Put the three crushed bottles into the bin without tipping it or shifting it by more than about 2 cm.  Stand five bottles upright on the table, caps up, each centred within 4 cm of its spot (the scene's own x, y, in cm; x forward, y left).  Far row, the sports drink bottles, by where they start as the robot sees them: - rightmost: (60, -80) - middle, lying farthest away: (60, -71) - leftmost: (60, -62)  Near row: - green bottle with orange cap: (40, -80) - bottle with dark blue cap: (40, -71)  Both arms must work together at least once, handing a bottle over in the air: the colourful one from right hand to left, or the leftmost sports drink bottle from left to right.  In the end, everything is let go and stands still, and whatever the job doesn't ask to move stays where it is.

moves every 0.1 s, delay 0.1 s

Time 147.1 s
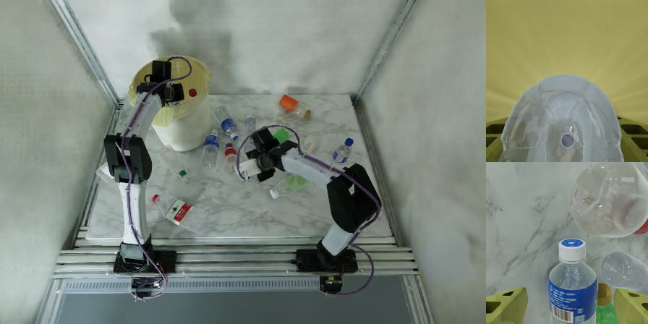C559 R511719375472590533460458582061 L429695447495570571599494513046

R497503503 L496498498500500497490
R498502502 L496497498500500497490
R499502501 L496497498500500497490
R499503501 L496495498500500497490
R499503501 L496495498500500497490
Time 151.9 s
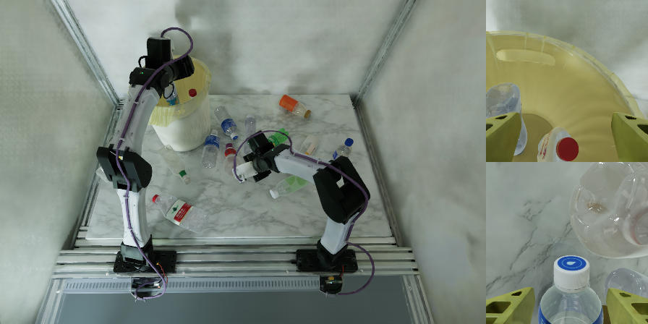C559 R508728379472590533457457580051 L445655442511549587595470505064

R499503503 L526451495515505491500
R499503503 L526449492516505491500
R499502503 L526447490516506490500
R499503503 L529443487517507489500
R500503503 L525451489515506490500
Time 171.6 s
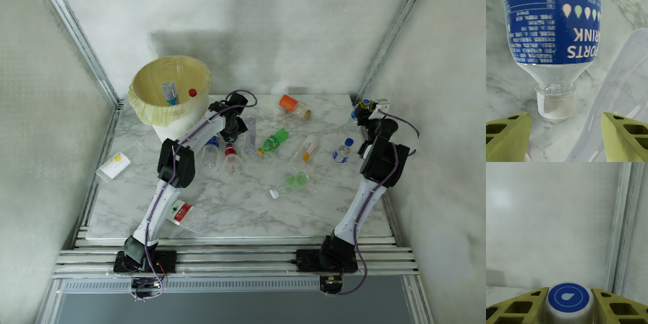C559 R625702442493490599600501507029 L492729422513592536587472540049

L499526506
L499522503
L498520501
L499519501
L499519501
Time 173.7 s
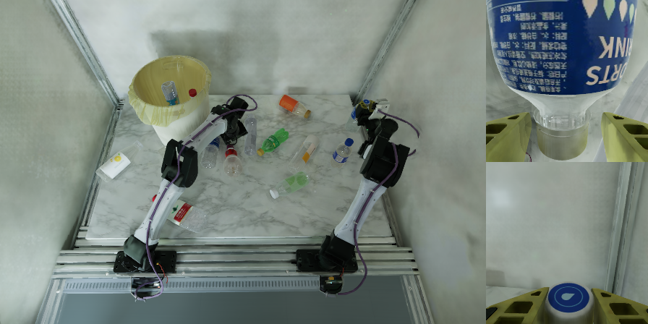C559 R625702442493490599600501507029 L492736423512593535587474542049

R500493500499500501528 L500499500500500500460
R500493500500500500524 L500499500500500500471
R499485499 L500499500500500500472
R499477499504500498500 L498493497499500500472
R499472499504500498500 L497486494498500501490
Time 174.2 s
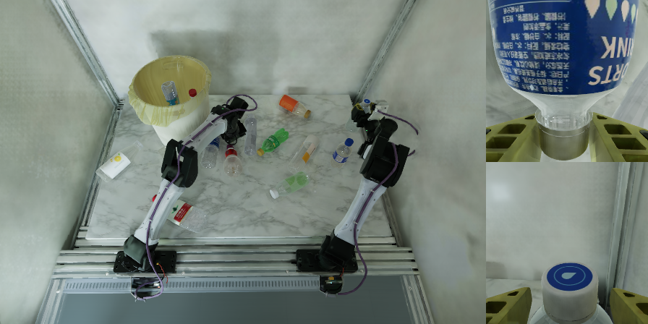C559 R625706442493495600600505507056 L492736423512593535587474542029

R499463498504499498500 L498472491499501500490
R498453497505499497500 L501458489501502499490
R497445494506498495500 L510446488504504497490
R494438491507497494500 L519435486507506495490
R492433488509495493500 L526425486510507494490
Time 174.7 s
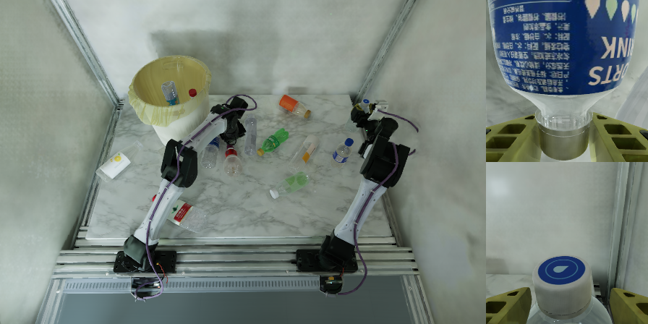C559 R625707442493500600599508507056 L491733421510594533587476542029

R492435488510496492500 L524434489510507494490
R494439489511497492500 L522445488508506495490
R493440483511495491500 L524449487508507495490
R492439476511494490500 L529446486509509494490
R490433470511492489500 L536438484512510493490
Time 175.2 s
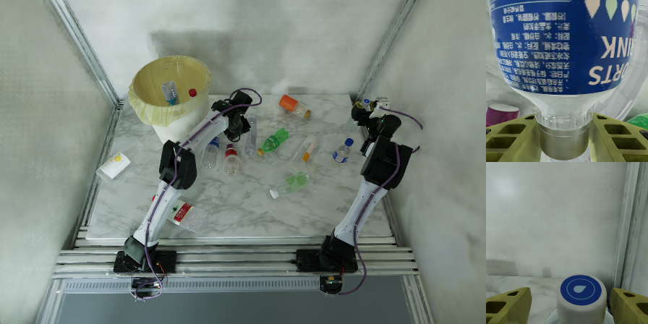C559 R623703439488501599599507512056 L498722419516591538588470536029

R492433476512494489500 L531440486511509493490
R491435481513495489500 L526442490511508493490
R487441478512494489500 L526441491512508492490
R483445471511492488500 L531437489514509491490
R482440465512491487500 L539430484516511490490
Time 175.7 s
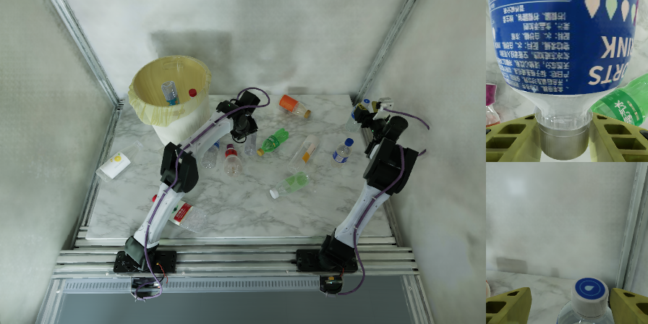C559 R620697433482501598598504518056 L505715415521589541589465529029

R487439473513493487500 L534436485514510491490
R489441479513494488500 L527445488512509492490
R484445477513494488500 L524447488511508492490
R479448471512493487500 L528444484512509491490
R476444466513493486500 L533435480514511489490
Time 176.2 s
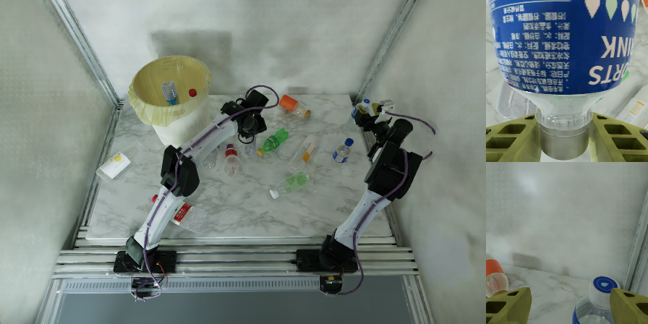C559 R617693426475501597597500525056 L514707411529584545589459520029

R482442474514494486500 L530438481513510490490
R487445479514495488500 L525442485512509491490
R484449479514495488500 L524443484512509490490
R478451474513495487500 L527440480512510489490
R472446470515494485500 L534431473514512487490
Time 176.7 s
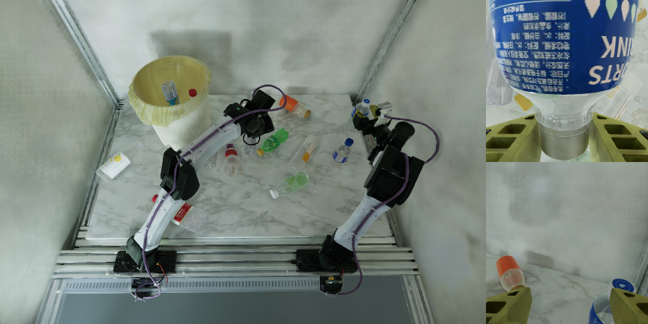C559 R612690420470501595595496530056 L521699406536580548588454511029

R477444475515495486500 L530435476513511488490
R481447481515495487500 L523442481511509489490
R479452481515495487500 L521443480511509489490
R472454477514495487500 L524441475511510489490
R466451474515494486500 L529433468512513487490
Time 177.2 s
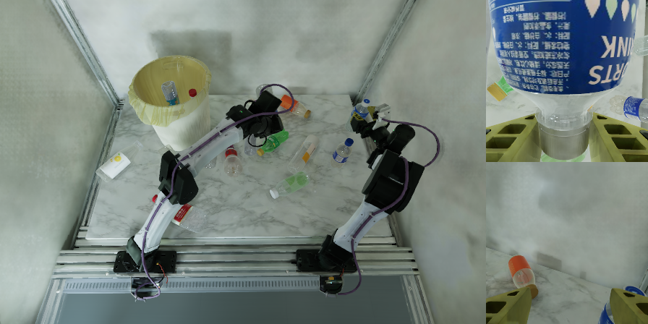C559 R607686414467500594594490533056 L528691401544574551585448503029

R471448479516495486500 L526436471512512487490
R476452484515495487500 L520440477511510488490
R475457482515496488500 L518439476510510487490
R469458478515495488500 L521436470510512486490
R462454475516495486500 L526430462511514484490
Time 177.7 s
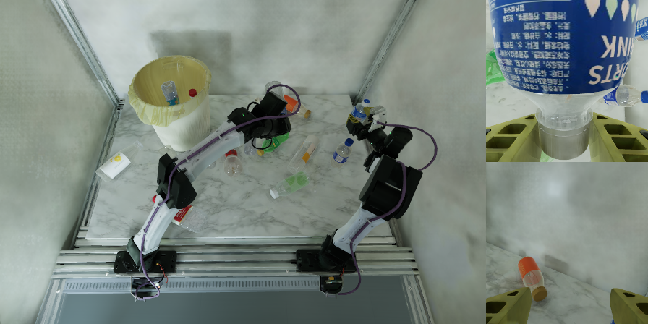C559 R600683410463499593592484536056 L534682395551568552582443494029

R469451480517496487500 L523435466510513486490
R477453483516497488500 L519440472509511486490
R477459483516497488500 L515439470508512486490
R471461479516497488500 L514434464507514484490
R473460481516497489500 L513437465507513485490
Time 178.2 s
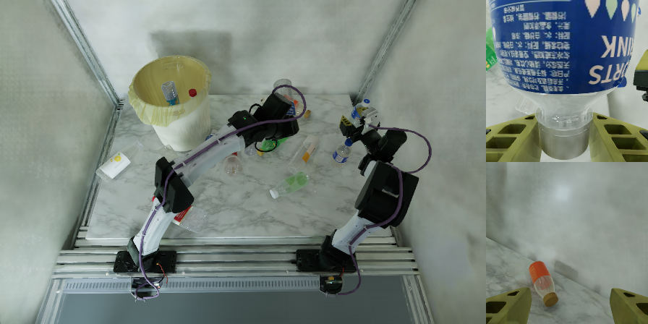C559 R592680407458497591589477540056 L539675388559563551578439487029

R471456480517497488500 L515431459508515483490
R478457482517498489500 L513438465507514485490
R469460477518497488500 L500441463501515484490
R463460474519497487500 L488441461496517483490
R464461474519498487500 L483442463495516483490
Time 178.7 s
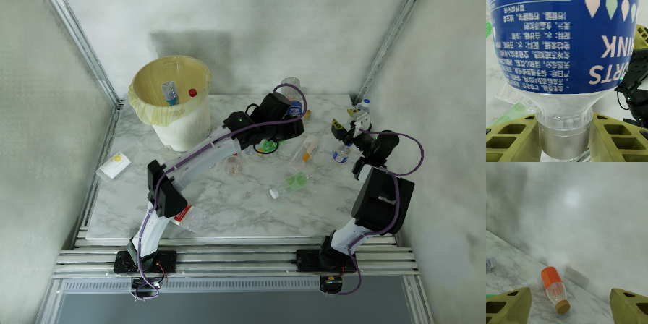C559 R581678402453496588584470544056 L540666378569559543571432480029

R464459474520498487500 L474447473491513484490
R465461473521499487500 L464459483487510486490
R469464475520500489500 L465473486485509490490
R467466473521500489500 L466482480482510492490
R467466471522500489500 L471482471480512492490
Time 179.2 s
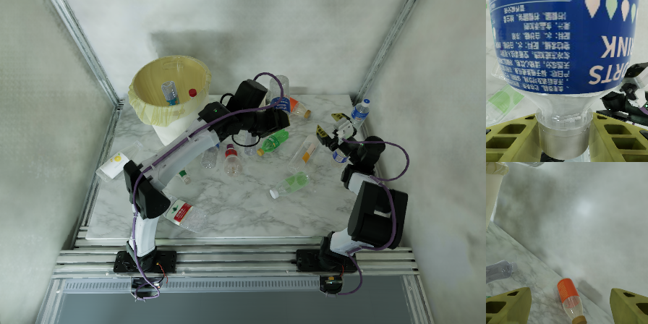C559 R567676396446494584578459547056 L527660379576558531563423489029

R471466473521500490500 L477480467482512492490
R471465472523500490500 L477475464482512491490
R470466471524500491500 L477473462481512490490
R473468472522500492500 L480472463483512490490
R472466469523499493500 L480473464482511490490
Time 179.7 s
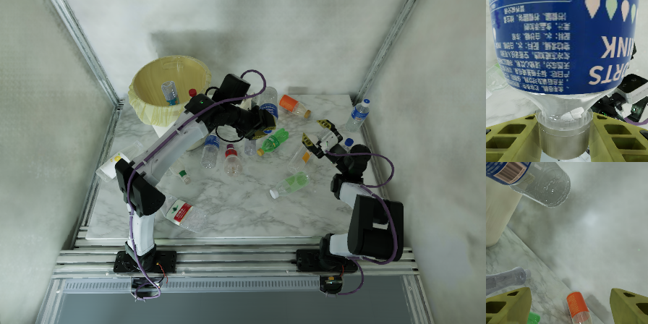C559 R553678388440491580571448548056 L519662376579561512560421505029

R472464468524500493500 L480474464481512489490
R475466469523500494500 L483473466483511489490
R475467468523499495500 L482474470482510489490
R475468468523499496500 L481476473481509488490
R478469470522499497500 L484476475483509489490
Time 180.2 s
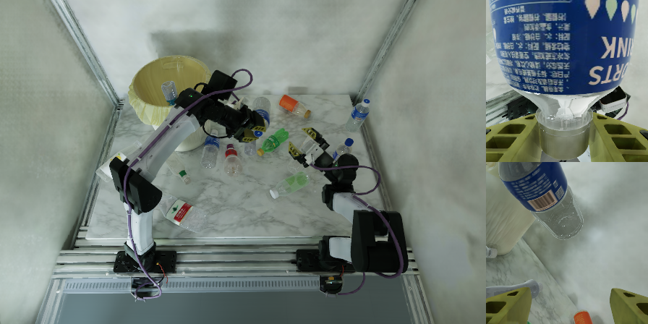C559 R541677379434488574564439547056 L512662373582557496557420520029

R477468468523498498500 L483479480482507488490
R477468468523499499500 L484481482481507487490
R479469469522498500500 L487483484483506488490
R481467473521499501500 L493485483485505489490
R486466479520500502500 L500488481487505490490
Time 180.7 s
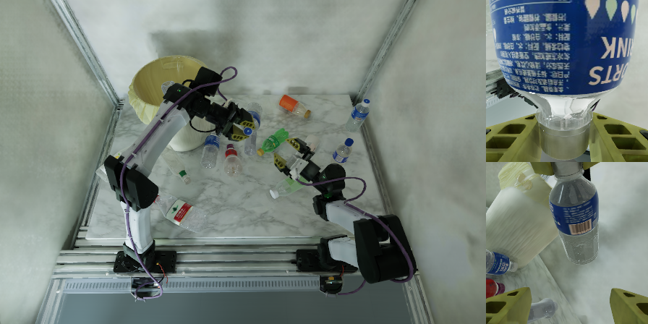C559 R528678371427485567557432547056 L505661374586550488551421535029

R486467480518500503500 L504487480490505490490
R490468482517500503500 L504481483494505490490
R494469488515502504500 L506476483498505489490
R496469493514502504500 L507474481500505489490
R497469495513502505500 L507475480501506490490
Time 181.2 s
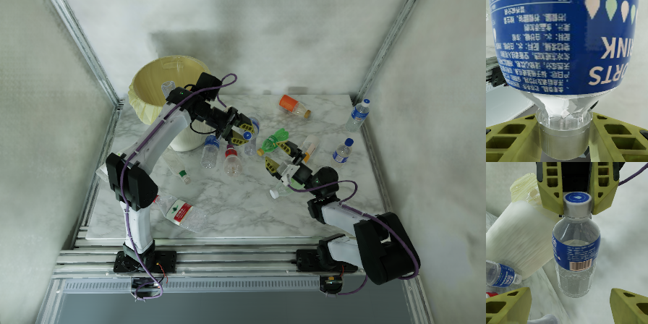C559 R521678368424483563553429545056 L506667373586549483551426544029

R497468497512502505500 L506472478502506490490
R499464497513502506500 L506467478503506490490
R499460498514502506500 L507469476503506490490
R498459499514502506500 L508469474503506491490
R499460498515502506500 L507470475503506491490
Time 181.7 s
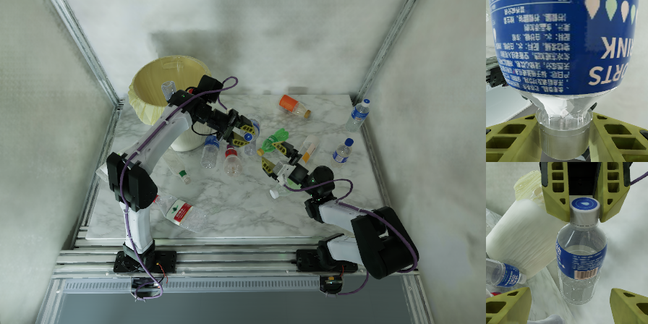C559 R519679369424485563553429547056 L506668372586548483550427546029

R501461496514502506500 L505469477503506491490
R504463495514502506500 L503469480503506491490
R504461494514502506500 L503470480503506491490
R504461494514502506500 L503470480503506491490
R504461494514502506500 L503470480503506491490
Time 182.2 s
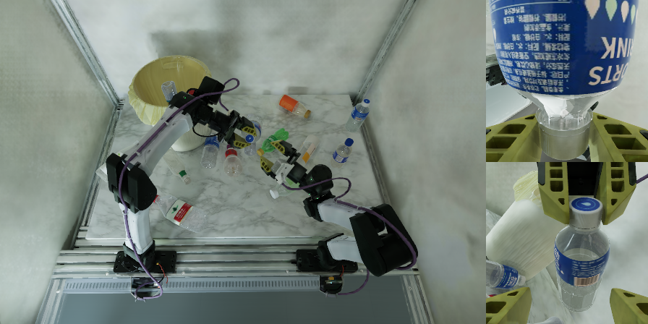C559 R518679369424484563553429546056 L507667371586548483550426545029

R504463494513502506500 L502472482503506492490
R504470494511501505500 L502480486501505494490
R503481495507501503500 L502491493500503496490
R501492498503500501500 L501498498
L501500500
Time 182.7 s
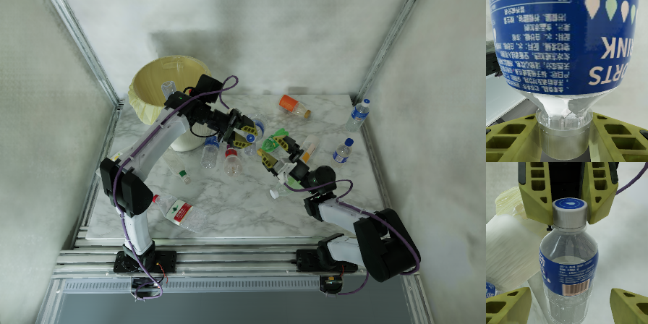C559 R519669368426473562557426537056 L508660366589542480546422542029

hold
R500503500
R500503500 L500502501
R500503500 L500502501
R500502500 L500502501
R500503500 L500502501
R500503500
R500502500
R499502500
R499502500
R499502500
R499502500
R499502500
R499502500
R500502500
hold
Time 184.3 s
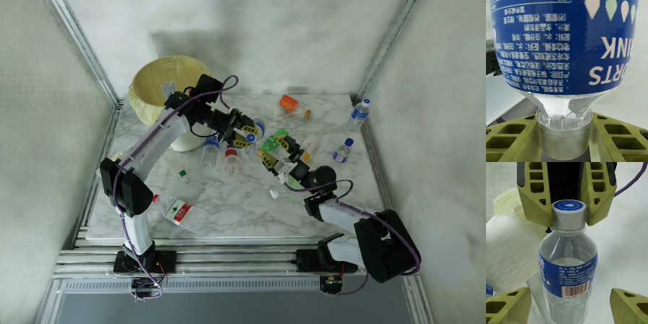C559 R519669368426473562557427537056 L508660366589541480546421541029

hold
hold
hold
R500500500500500500533
R500500500500500500533
R500500500500500500517
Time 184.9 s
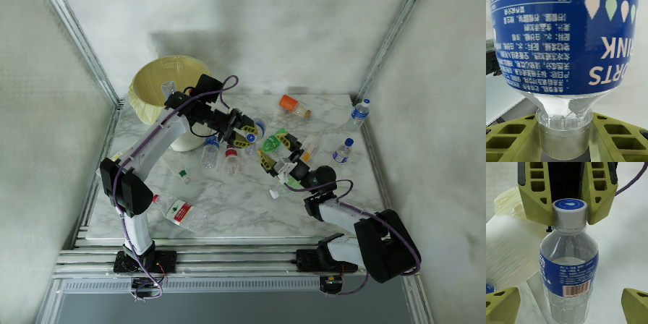C559 R519669368426474562557427537088 L508660366589541480546421541029

hold
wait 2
R492499510499502500500
R484499519497504499500
R478496524497504499500
R480499526496505499500
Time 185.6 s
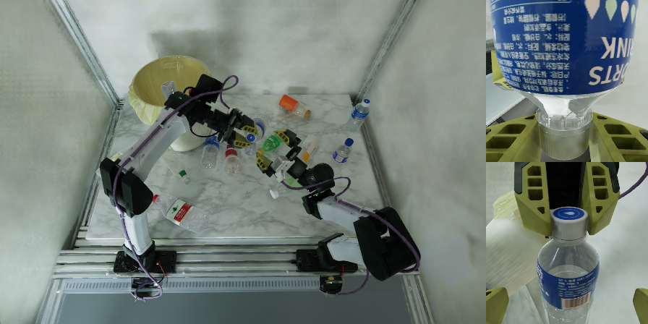C559 R514666370425473560556426537088 L508660366589541480546421541029

R489504521496505499500
R491505518497505499500
R490504517497504499500
R491504515498503499500
R492503514498503500500
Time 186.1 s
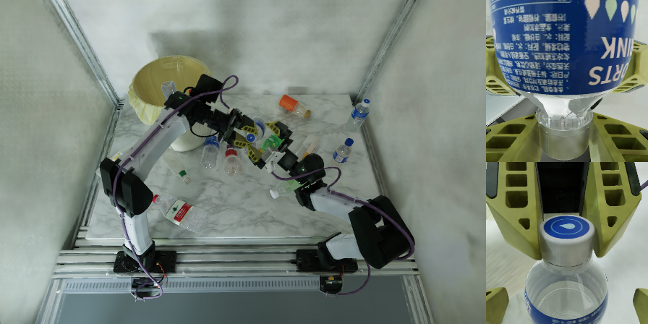C559 R510665375426474562557426537088 L508660367589541480546421541029

R493505513498503500500
R491504513498503500500
R492503512498502500500
R493503512498502500500
R493504512498502500500
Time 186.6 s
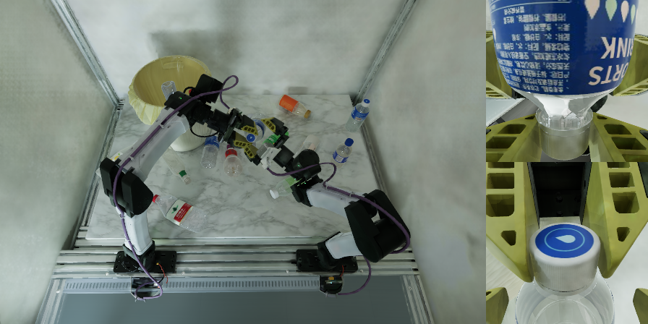C559 R507664378426474562557426537088 L508660367589541480546421541029

R493505511498502499500
R495506509498503499500
R497507508498503499500
R497507507498503500500
R498507507498502500500
